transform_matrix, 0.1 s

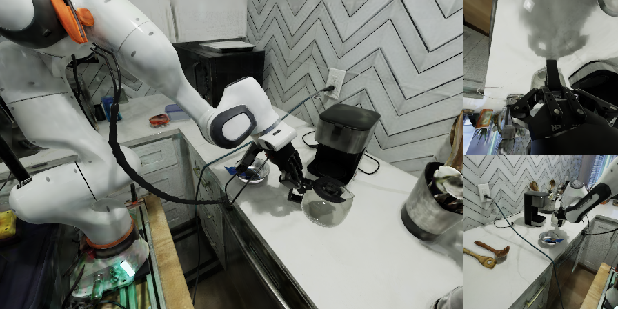R 520 -193 96, 38 -43 -82, 78 62 4, 27. Camera 147 -484 516, 37 73 -58, 89 -46 -2
matrix: -0.491 0.785 0.379 0.520 0.657 0.619 -0.431 -0.193 -0.573 0.037 -0.819 0.096; gripper: 0.027

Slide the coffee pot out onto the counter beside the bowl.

matrix: -0.334 0.906 0.261 0.507 0.714 0.424 -0.558 -0.202 -0.616 0.000 -0.788 0.102; gripper: 0.000
